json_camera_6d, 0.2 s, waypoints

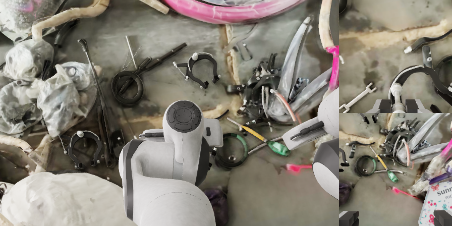R 332 35 888, 2 27 96, 91 -39 9, 78. L 34 82 1067, 2 27 96, 100 -3 -1, 14. Camera 1176, 0 -25 -97
{"right": {"position": [0.332, 0.035, 0.888], "rotation": [-0.403, -0.879, 0.254, 0.915, -0.394, 0.088], "gripper": 0.078}, "left": {"position": [0.034, 0.082, 1.067], "rotation": [-0.022, -0.963, 0.269, 1.000, -0.027, -0.012], "gripper": 0.014}}

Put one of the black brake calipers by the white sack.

{"right": {"position": [0.332, 0.035, 0.888], "rotation": [-0.403, -0.879, 0.254, 0.915, -0.394, 0.088], "gripper": 0.078}, "left": {"position": [0.046, 0.110, 1.076], "rotation": [0.078, -0.965, 0.249, 0.997, 0.075, -0.023], "gripper": 0.000}}
